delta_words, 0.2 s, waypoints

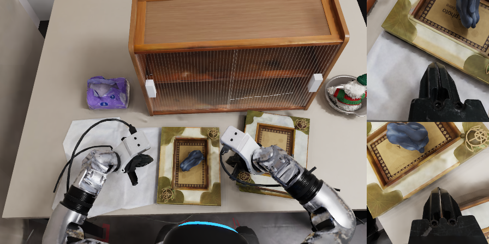R 74 813 285, -52 81 27, 48 1 88, 0. L -140 807 294, 60 74 29, 44 0 -90, 0. Camera 860, -5 89 45, 100 6 0

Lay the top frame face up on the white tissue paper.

R left 3 down 23 near 2 tipnear 1 ccw 1 tipright 2 L right 4 down 26 near 3 tipnear 1 tipleft 2
